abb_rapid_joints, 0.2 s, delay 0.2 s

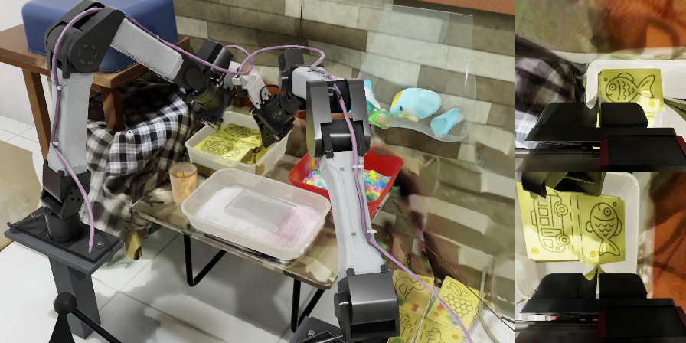R joints 37 144 129 -41 -27 -47, 443 97 54, 12 66 -74, 99 -1 16, 0. L joints -16 104 64 -6 -16 -10, 445 228 63, 71 9 -70, 5 -100 -8, 0. Camera -569 -419 721, 74 39 -55, 48 -88 1
T_ROB_R: MoveAbsJ [37.4,143.8,128.7,-40.7,-26.9,-47.2], vmax, fine, tool0;
T_ROB_R: g_MoveTo 0.0;
T_ROB_L: MoveAbsJ [-15.7,104.0,64.0,-6.2,-16.1,-10.1], vmax, fine, tool0;
T_ROB_L: g_MoveTo 0.0;

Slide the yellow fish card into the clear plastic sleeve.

T_ROB_R: MoveAbsJ [37.5,143.6,128.4,-40.4,-27.1,-47.2], vmax, fine, tool0;
T_ROB_L: MoveAbsJ [-16.6,101.9,63.9,-6.7,-11.9,-11.1], vmax, fine, tool0;
